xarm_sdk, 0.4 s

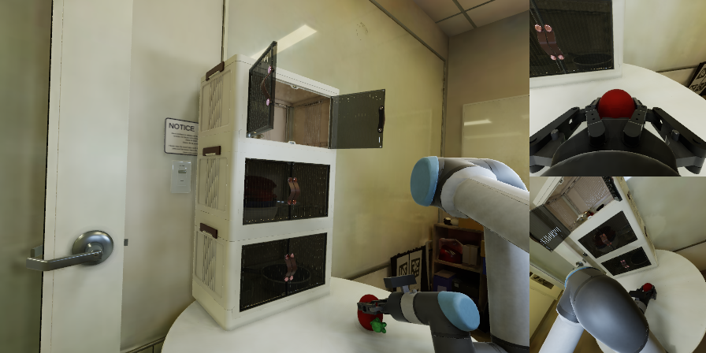R 625 -164 70, 89 -19 -40, -21 -98 0, 59. Camera 148 578 471, 83 -56 -1, -56 -83 4
arm.set_servo_cartesian([624.6, -163.7, 70.4, 179.9, -66.1, -12.0])
arm.set_gripper_position(593)

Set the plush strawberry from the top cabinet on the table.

arm.set_servo_cartesian([624.5, -163.6, 69.3, 179.9, -66.2, -12.0])
arm.set_gripper_position(254)
